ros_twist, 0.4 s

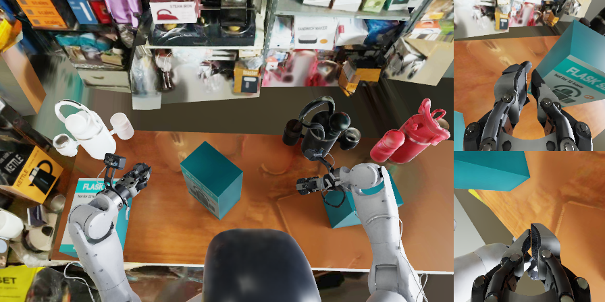R 484 -211 192, 10 73 -68, 40 -65 -64, 0. L 494 309 288, 82 -47 -34, -36 -87 33, 0. Camera 75 30 1210, 47 2 -88, 3 -100 0

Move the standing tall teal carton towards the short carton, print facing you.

right_twist: {linear: {x: -0.053, y: 0.129, z: 0.010}, angular: {x: 0.24, y: 0.71, z: -0.46}}
right_gripper: {position: 0.000}
left_twist: {linear: {x: 0.154, y: -0.140, z: -0.074}, angular: {x: -0.63, y: 0.51, z: -0.31}}
left_gripper: {position: 0.000}
